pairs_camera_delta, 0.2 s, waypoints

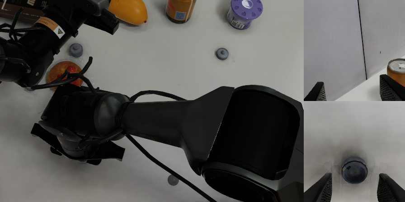R -135 98 678, -10 38 92, 96 28 -1, 41. L -98 -224 653, 49 -75 45, 85 53 -5, 50. Camera 708, 10 -38 -92

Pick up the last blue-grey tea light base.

R: position x=-2 y=+6 z=+13 rotation rx=+0.1 ry=-0.2 rz=+0.9 grip=+1 | L: position x=+0 y=+0 z=+0 rotation rx=-0.3 ry=-0.2 rz=-0.5 grip=+1
